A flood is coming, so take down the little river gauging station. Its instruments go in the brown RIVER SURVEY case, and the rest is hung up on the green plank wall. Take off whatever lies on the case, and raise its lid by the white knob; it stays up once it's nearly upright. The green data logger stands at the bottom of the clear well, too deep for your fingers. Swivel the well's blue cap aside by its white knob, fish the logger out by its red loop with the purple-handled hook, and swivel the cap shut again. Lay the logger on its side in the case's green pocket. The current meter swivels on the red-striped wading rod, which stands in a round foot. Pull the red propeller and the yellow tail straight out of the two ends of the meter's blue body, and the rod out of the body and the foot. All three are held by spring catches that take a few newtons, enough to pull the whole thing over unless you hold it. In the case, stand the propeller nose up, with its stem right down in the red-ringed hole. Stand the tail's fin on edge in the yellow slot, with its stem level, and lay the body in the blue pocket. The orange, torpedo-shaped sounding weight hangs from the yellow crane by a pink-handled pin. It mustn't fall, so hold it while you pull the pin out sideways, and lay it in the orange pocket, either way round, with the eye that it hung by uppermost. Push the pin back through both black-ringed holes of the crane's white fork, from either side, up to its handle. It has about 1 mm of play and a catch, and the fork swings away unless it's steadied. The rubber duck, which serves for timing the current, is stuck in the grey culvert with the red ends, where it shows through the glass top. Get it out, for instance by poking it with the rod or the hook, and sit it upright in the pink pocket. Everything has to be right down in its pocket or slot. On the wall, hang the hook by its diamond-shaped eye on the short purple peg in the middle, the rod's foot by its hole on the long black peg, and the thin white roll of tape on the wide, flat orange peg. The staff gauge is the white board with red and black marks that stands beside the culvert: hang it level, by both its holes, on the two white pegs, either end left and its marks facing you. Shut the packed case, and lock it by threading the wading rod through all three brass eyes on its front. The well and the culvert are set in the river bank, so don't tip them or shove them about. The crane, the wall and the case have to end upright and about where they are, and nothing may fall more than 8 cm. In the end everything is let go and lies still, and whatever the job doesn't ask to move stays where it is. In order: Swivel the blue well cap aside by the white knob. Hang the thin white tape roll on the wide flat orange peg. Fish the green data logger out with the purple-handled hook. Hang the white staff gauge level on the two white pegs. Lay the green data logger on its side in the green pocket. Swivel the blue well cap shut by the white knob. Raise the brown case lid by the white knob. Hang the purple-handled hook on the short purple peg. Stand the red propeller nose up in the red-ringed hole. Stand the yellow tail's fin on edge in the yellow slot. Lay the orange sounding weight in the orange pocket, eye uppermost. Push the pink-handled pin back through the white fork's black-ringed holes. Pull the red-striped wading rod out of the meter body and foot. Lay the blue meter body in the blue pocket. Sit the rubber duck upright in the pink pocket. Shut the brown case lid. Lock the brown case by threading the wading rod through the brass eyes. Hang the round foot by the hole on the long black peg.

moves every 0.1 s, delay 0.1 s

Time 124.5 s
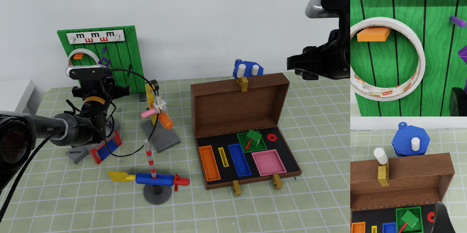C549 R560577348491573568600506506038 L446609392499514599600502500016

L496487513505498497490
L496488513505498497490
L496488511505498497490
L497489507504498497490
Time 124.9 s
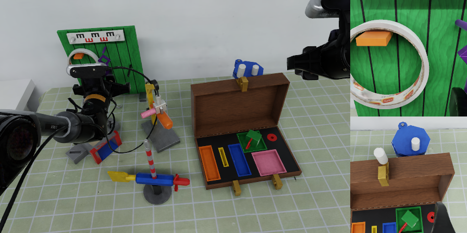C549 R560577348491573568600506506038 L445609394499512599600502501016

L498488505504499498490
L499486504504499498490
L499486504504499498490
L499486504504499498490
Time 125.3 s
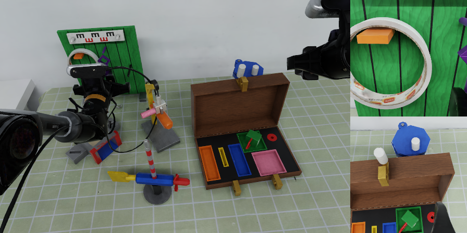C549 R560577348491573568600506506038 L445610395498512599600501502016

L499488503503499498490
L499491502
L500494501
L500495500
